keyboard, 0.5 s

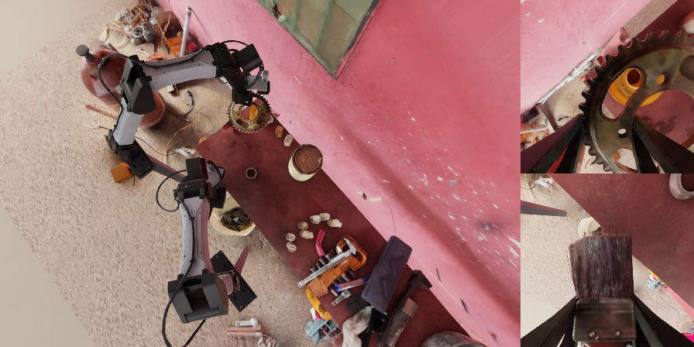R -161 860 75, 4 100 3, 99 -4 -15, 47. L -46 865 455, 28 96 0, 1 0 -100, 50. Camera 946, 0 98 18, 100 0 0

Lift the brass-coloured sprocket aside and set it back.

R> d41 f6 w11 i6 e1 l1 x43 L> a26 f4 s32 x42
